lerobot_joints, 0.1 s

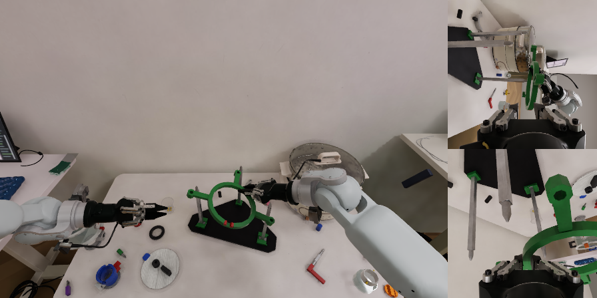R joints -31 44 -4 101 -134 40 28, 550 -54 275, 44 76 -48, -82 55 13, 14. L joints 125 29 -48 -94 -144 36 52, 443 176 309, 21 -95 -24, 7 -23 97, 26. Camera 100 -9 833, 76 2 -65, 2 -100 -1
{"right_j1.pos": -30.6, "right_j2.pos": 44.1, "right_j3.pos": -4.0, "right_j4.pos": 100.9, "right_j5.pos": -133.9, "right_j6.pos": 40.2, "right_j7.pos": 28.3, "right_grip.pos": 15, "left_j1.pos": 124.6, "left_j2.pos": 29.0, "left_j3.pos": -47.6, "left_j4.pos": -94.4, "left_j5.pos": -143.8, "left_j6.pos": 35.8, "left_j7.pos": 51.9, "left_grip.pos": 29}

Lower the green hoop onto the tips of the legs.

{"right_j1.pos": -20.4, "right_j2.pos": 44.5, "right_j3.pos": -10.5, "right_j4.pos": 98.0, "right_j5.pos": -134.0, "right_j6.pos": 46.0, "right_j7.pos": 27.2, "right_grip.pos": 0, "left_j1.pos": 124.0, "left_j2.pos": 29.5, "left_j3.pos": -47.6, "left_j4.pos": -93.4, "left_j5.pos": -143.5, "left_j6.pos": 36.0, "left_j7.pos": 51.7, "left_grip.pos": 29}
